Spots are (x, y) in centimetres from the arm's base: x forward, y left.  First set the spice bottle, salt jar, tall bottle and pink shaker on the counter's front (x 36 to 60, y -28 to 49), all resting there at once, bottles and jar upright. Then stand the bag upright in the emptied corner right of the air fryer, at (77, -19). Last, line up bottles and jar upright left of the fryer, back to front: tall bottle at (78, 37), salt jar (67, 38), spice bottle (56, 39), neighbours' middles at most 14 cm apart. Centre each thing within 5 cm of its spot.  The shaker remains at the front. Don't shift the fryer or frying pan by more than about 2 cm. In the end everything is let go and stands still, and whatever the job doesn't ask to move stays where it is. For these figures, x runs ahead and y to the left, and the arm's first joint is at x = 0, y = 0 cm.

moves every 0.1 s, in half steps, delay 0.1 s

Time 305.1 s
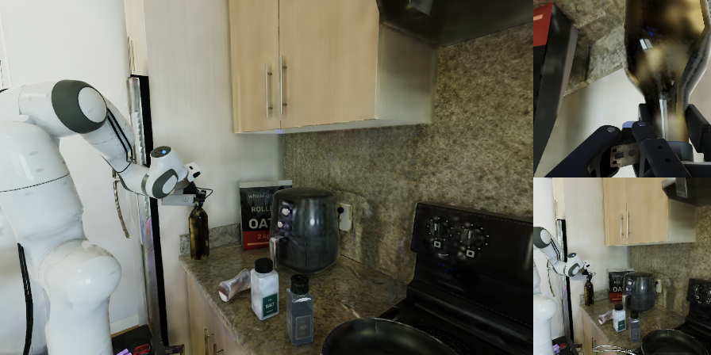C508 R427570525514571569402500519034e394483381

R501502523
R499502521
R498504520
R496506519
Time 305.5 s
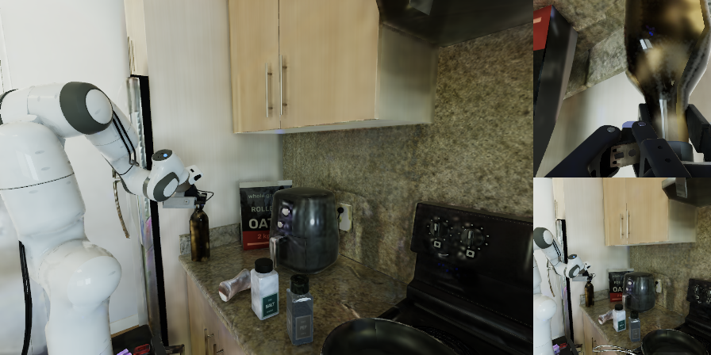C508 R427572526514571570402500519034e396483383

R495506517
R496500516
R495500514
R495500511
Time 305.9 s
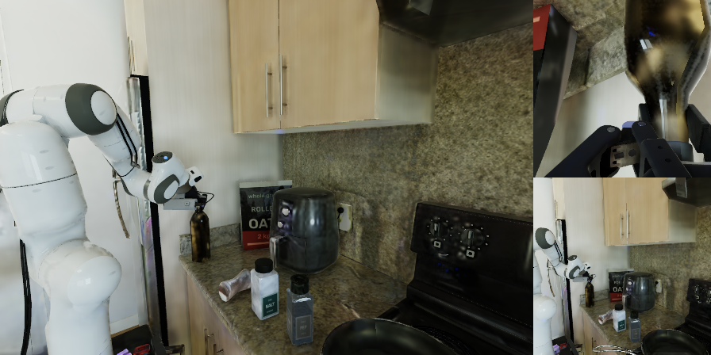C508 R427573527514570570402500519035e397483384

R495500511
R495500511
R495500511
R495500511
R496500510
R499500507
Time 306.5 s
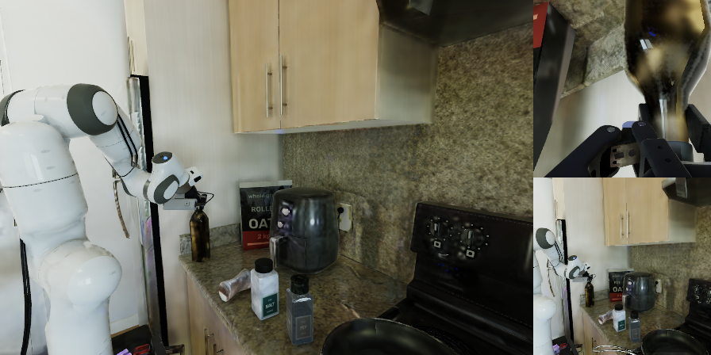C508 R427573528513570571402501518035e397483385

R502500504
hold
hold
R503500497500500500532
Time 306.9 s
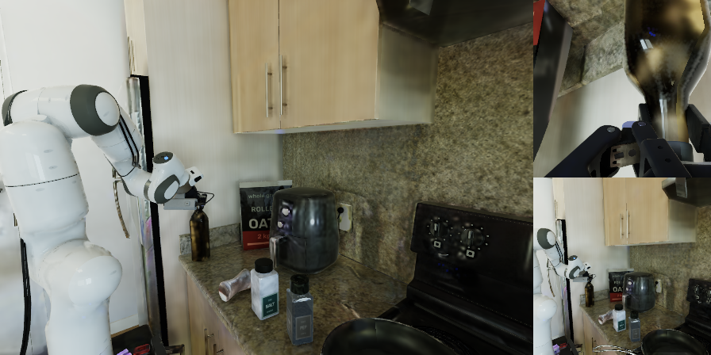C508 R426573529513569571402500518035e397483386

R501500496500500500532
R501498496500500500532
R497512489497500500523
R493504463493500502536
